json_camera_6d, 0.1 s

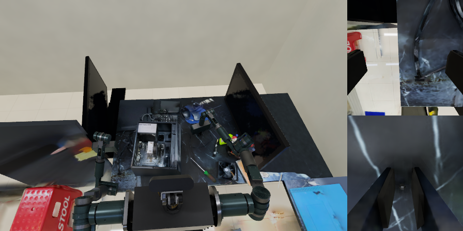R 214 157 1565, 0 56 83, 93 -29 20, 16. L -455 272 1336, 0 53 85, 100 -6 3, 80. Camera 1393, 0 -56 -83
{"right": {"position": [0.214, 0.157, 1.565], "rotation": [-0.355, -0.772, 0.527, 0.935, -0.294, 0.199], "gripper": 0.016}, "left": {"position": [-0.455, 0.272, 1.336], "rotation": [-0.066, -0.843, 0.534, 0.998, -0.059, 0.031], "gripper": 0.080}}

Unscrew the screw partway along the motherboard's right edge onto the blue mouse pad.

{"right": {"position": [0.214, 0.157, 1.564], "rotation": [-0.355, -0.772, 0.527, 0.935, -0.294, 0.199], "gripper": 0.010}, "left": {"position": [-0.455, 0.271, 1.336], "rotation": [-0.066, -0.843, 0.533, 0.998, -0.059, 0.031], "gripper": 0.080}}
